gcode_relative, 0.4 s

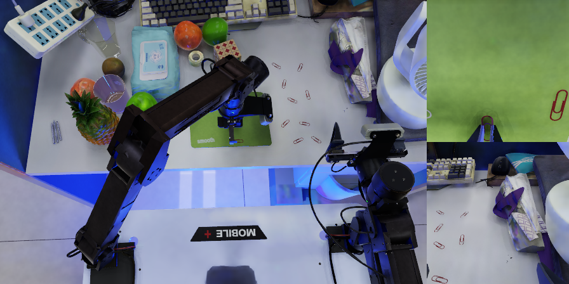R 238 -300 121, 97 0 -24, 0 -100 -2, 88. L 312 -16 17, 1 1 -100, -100 3 -1, 8. Camera -31 36 871, 32 -1 -95, -6 -100 -1

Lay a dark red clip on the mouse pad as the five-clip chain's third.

T2 G91 G1 X-0.1 Y0.1 Z-0.6 A0.0 B0.0 C0.0 S0.0
